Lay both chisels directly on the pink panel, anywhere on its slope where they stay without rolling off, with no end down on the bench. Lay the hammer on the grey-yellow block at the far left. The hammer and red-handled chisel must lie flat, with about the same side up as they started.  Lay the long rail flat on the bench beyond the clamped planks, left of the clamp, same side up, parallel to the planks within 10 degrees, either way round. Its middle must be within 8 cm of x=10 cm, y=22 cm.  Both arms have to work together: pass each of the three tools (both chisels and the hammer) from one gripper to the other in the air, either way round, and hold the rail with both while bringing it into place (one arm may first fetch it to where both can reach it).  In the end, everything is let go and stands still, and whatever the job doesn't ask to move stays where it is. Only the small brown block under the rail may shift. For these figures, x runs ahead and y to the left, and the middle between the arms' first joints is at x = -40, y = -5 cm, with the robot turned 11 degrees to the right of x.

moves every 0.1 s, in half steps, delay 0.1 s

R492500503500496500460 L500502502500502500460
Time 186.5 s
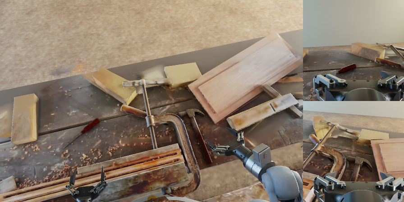C562 R573703318461558571587498549103e609657176 L443704285491527596600500510104e465651130

R481500505500492500460 L497502504498502500460
R455500516498484498467 L492506513496506501467e427506502
R436502521498476498486e571502567 L487506520493510503487e406512507
R432498523500474498500e576496576 L495506523495512503500
R436504521498476498500 L488508527493512505500
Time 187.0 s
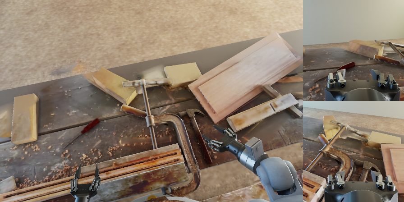C562 R564703321452559565580498560063e617657184 L442706288496531595600500505063e455653131

R432502523496474497500 L481514532491514505500
R430500524498474498500e562500602 L477512535491516505500
R430500524498474498500e563492608 L477514533491516505500
R430504522498474498500 L477514535491516507500
R432502527498474498500 L479514535491516507500
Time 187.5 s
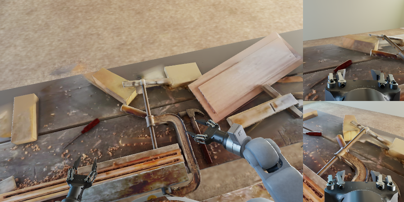C562 R545703327439561551563498578063e633657211 L439710296509539592599503489063e439661139

R432502525498474498500e541482623 L477512535491516505500
R432500527498474498500e538470631 L477514533489516505500
R436504525499474496500 L475514535489514506500
R435502527498474498500 L477512535491514505500
R434502527498474498500e493494616 L477514535491516505500
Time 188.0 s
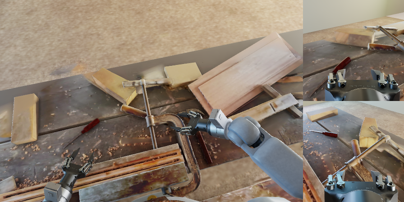C562 R527704333430563533542499591063e638656240 L435713305520548586596505474063e423666150

R435500529498474498500e484498613 L477518533489516505500
R436498525499474496500 L481518534489516505500
R434496527501476496500 L483518534489516505500
R430494522500478498500 L483518534490516503500e431486561
R431492518498480498500e456512585 L481518534490516503500e430482565
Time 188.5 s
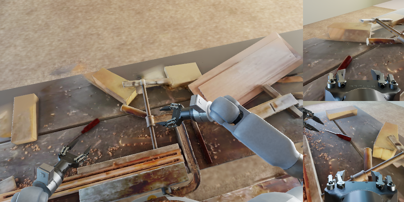C562 R511704337426565518523499597063e632659262 L431716312529555578592506461063e409667163

R429490514498480498500e454504584 L479522531489516505500
R434488511501482496500 L481520532489516505500
R432486506501484496500 L481518532489516505500
R429482500499484496500 L477518533489516505500
R431482500499484496500e450490570 L477520533489514505500e460484569
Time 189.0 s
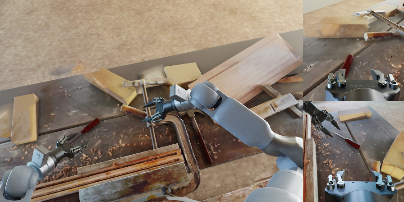C562 R492701339427568504505500600063e619660282 L427720321540563566584504446063e395663181

R432480496501486496500e461460575 L477520533489514505500e464484570
R434480493501488494500 L479518531487516504500
R435478491501488492500 L477516533489516505500
R462486499501492496500 L480510523493508503500
R469488502503494496500 L488510516496504501500
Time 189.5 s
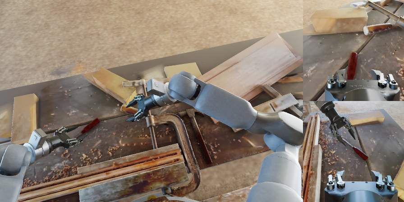C562 R477695337429570496494500600063e610651299 L422723329545570556576502436063e389662196

R466494495501494496500 L497512510496506501500
R459486492501492496500 L494508513496506501500
R470490498501494496500e475464533 L494506511496504501500e490492525
R476492501 L495506509498504502500e491490521
R480494499500496498500 L493506505
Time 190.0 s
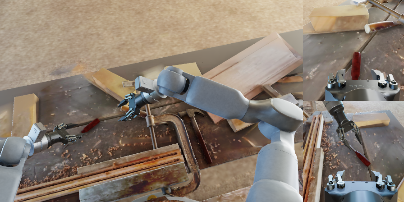C562 R469693336431572493489500599063e604643306 L422725331547572551573501432063e388662202

R484496498 L493506503498502502500
R486494500e492466517 L498506502
R488496498e493460517 L499504504498502500500
R490496501502498498500 L500506502
R490498501 L498506502498502500500
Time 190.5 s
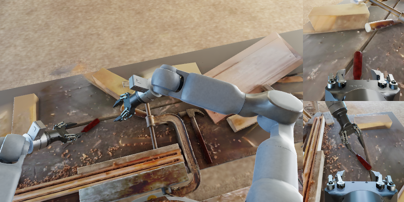C562 R466692335432573491488500599063e601638310 L421725332547573550572501431063e387661204

R490498499500496498500 L500504500e495490509
R496500499e494472511 Le493490507
Re501474508
R501500504
R504502503
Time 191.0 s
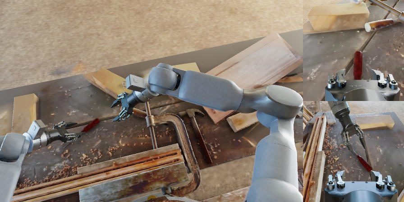C562 R464691334433573490485500599063e600634312 L421726332548573549572500430063e387660205

R502502502
hold
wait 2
L503508505
L505514507500502500500
L518536515500506500500
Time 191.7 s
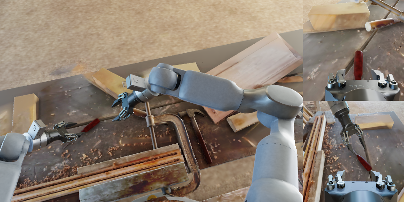C562 R464692335433574490486500599063e600634312 L421727333548573549572500430063e387661206

L527554522498508500500
L522542515
L512530514500504500500
L510530516
L517528510
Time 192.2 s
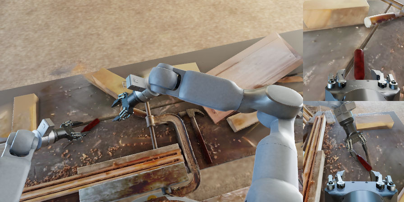C562 R464692335433574490486500599063e600634312 L425736337550573547568501427063e390665212

L509518505498502500500
L501504504500502500460
L502502502500502500460
L502502498500500500460
L504502499500500500466
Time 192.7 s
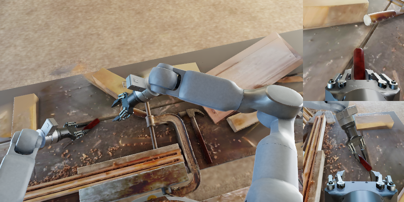C562 R464692335433574490486500599063e600634312 L426739338550573546567500426028e391667214

L504502501500500500473
L504500499500500500473
L504500499500500500473
L504492499
L504482499
L504456499
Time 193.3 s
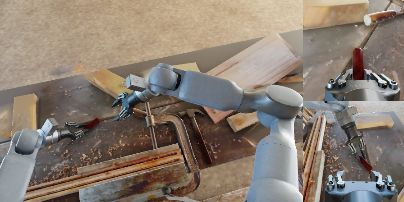C562 R464692335433574490486500599063e600634312 L426738337550574546568500426028e391666214

L504434503500502498490
L507422505502506498490
L513422508504510501490
L522428503504516501490
L528432502502520500490
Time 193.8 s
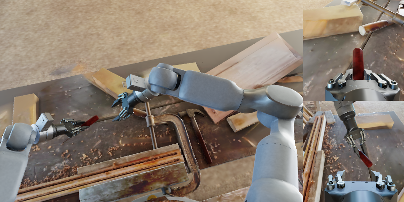C562 R464692335433574490486500599063e600634312 L428724337552574543564499423028e388662215

L537446497502526500490
L545450496502530500490
L551456495502534500490
L555458496500538500490
L555462494500540500490
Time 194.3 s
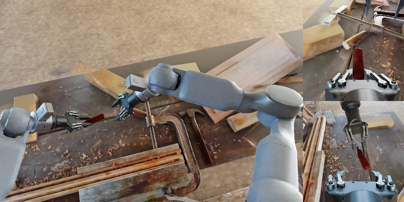C562 R464692335433574490486500599063e600634312 L440711334563574525538500407028e387657225

L555462496502540498490e501470565
L543470496500530500490e497464552
L533478499500522502490
L520486501500512500490
L508496501e499492510
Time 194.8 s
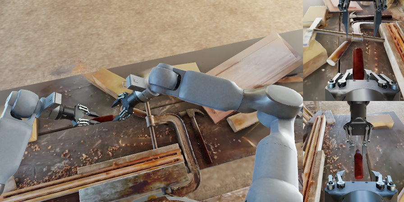C562 R464692335433574490486500599063e600634312 L450704333567573510515500401028e387653236

hold
hold
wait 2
R498506500
R494512499
R480536497
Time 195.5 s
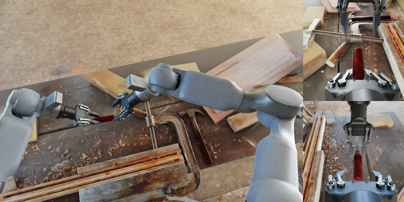C562 R464692335433573490486500599063e599634312 L450704333567573510514500401028e387651237

R469560493500500502500e472504512 Le488472502
R479548493e480490511 Le484466502
R488536496 L496502499
R482526501
R485528494
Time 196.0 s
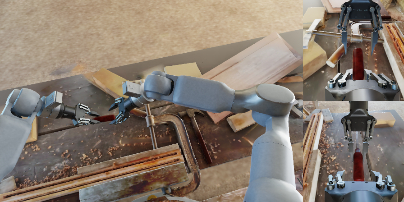C562 R458702334432573491486500599063e595634314 L450704333567573510514500401028e385647237

R492520497e489484508 Le492478503
R496508499498500500460e493480507 Le492478503
R500502500500500498460 L496500499
R500500500500500500460
R498500498500500500466
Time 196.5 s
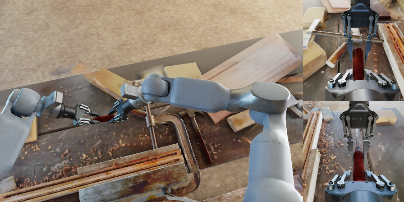C562 R457705335432573491487500599029e593633315 L450704333567573509514500401028e384645237

R499500494498498500472
R499500494498498500472
R499500494500498500472
R499500494
R499500494
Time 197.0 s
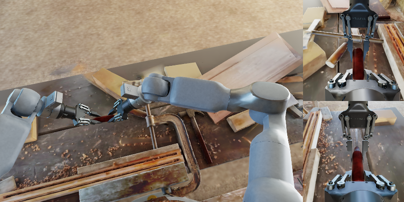C562 R457705335432573491487500599029e593633315 L450704333567573509514500401028e384645237

R499500494 L498500500502500500530
R499500494 L498500500502500500530
R499500494 L500502500500500500526
L503502496498502500509
L503502496
hold
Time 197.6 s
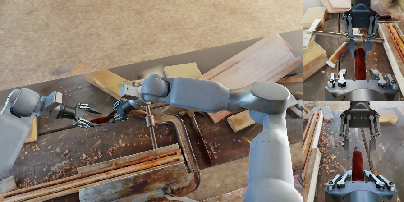C562 R457705334432573490486500599029e593633315 L450704333567573510514500401056e384645237

hold
hold
R508498501 L496492497
R514500502 L490484497
R543500510500504500490 L478460501
R564502515e553474481 L469442502e484458496
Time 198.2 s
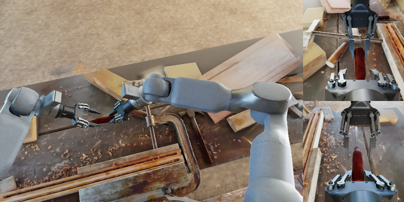C562 R460705334432573490486500599029e596632314 L449701332567574508513499401056e384643238

R555502514500504500490e542472486 L475450506e484458498
R553502514500508500490 L489476506501502506500
R562500519502512502490 L503492507501506506500
R568504522502512502490 L508488511501506506500
R566504518500512502490 L514500514499506508500e504476529
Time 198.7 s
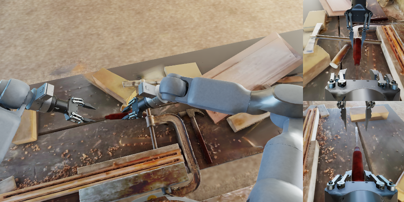C562 R476705339431572496494500600029e608629308 L446693335565576508511502401056e383637240

R568502520500514502490 L525510520499506508500e509474536
R571504526502516502490 L529514522501508508500
R569502524502516502490 L527514520501508508500
R571502524502516502490 L527516520501506508500
R571500524502516502490 L529516520501506508500
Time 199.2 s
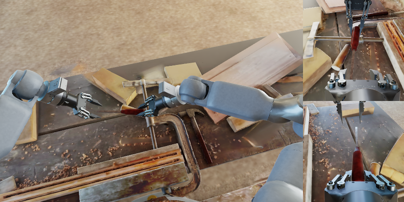C562 R493706344430571505506498600029e621627299 L453696340559580505504503400056e386634249

R569502524500518502490 L529516522501508510500e516476541
R569502524500518502490 L529514522501508510500e518470543
R571502524502516502490 L525514522501508510500
R571502526502516502490 L525516522501506508500
R571502526502516502490 L527516522501506508500
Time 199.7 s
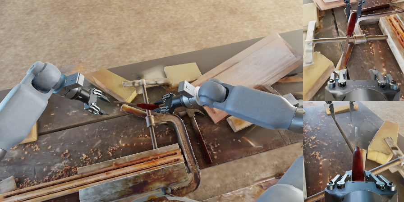C562 R510706350430570516520498598029e631624288 L461700345553585501497503400056e391630259

R571502526502516502490 L527516522501506508500e525478540
R573502527502518502490 L527516522501508510500e529474540
R573502527502518502490 L523514522501508510500
R573502525500516502490 L527514522501506508500
R573502525500516500490e522498459 L525516520501506510500
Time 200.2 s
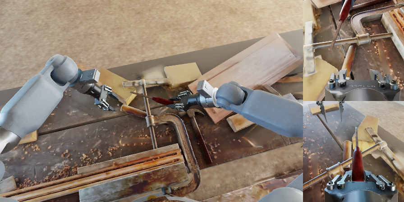C562 R526706356431568525532497595029e638622279 L467703350547588499491504401056e398627268

R577504527502518500490e522498459 L527516522501508510500e537480540
R575504527502518502490 L527514522499508508500e539476540
R577506527500518502490 L523516523501506510500
R577504529502518500490 L523518523501506510500
R577504529502518500490 L525516520501506510500
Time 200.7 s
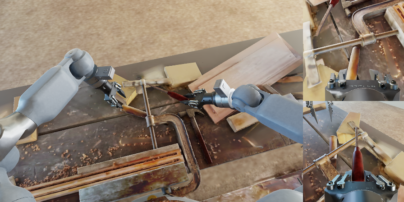C562 R545707362435567537547497588029e643619269 L475708356538592497483504402056e408624278

R577504525502516502490 L520518517501506508500
R579504525502516502490 L516522516501506508500
R579506525500518500490 L514524514501506510500e538484528
R577506525500518500490 L513528508499508510500e537482523
R579506525502518502490 L505528507501508510500
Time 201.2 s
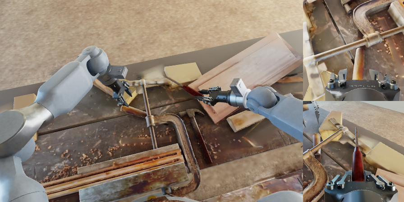C562 R562707368439565546558497581029e645616264 L481713360530595495476503403056e417623284

R581506526502518502490 L503530507501506508500
R581506526500518500490 L500534500501506508500
R579504525500518500490 L499540494501506510500
R579504525502518500490 L497542492499506510500
R581506526502518500490 L499532492499506506500
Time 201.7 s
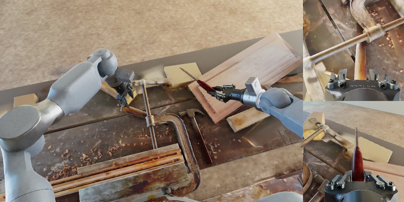C562 R578707374444563554568497573029e646614260 L481720360523597495471502404056e422623287

R583506526500518500490 L497522493
R583506526500518500490 L495516495499502504500e506494503
R581504524502516502490 L497512495e505490505
R582504522502516502490 L500504498
R583506524500518500490
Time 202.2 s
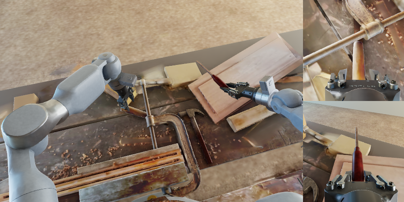C562 R597708381452561562578498562029e647614259 L480724359520598494468500405056e425623288

R581512524500518500490
R577518525502518500490
R570520520502518500490
R562532519502518502490
R560542521500518502490
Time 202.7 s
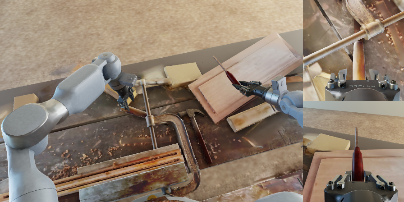C562 R614711387461559570587499550029e646615260 L480724359520598494468500405056e425623288

R554548516500516500490
R535524511500508498490e497520504
R523526505500506500490e498522502
R519526507502506500490
R520538501498506500490 Le502488502
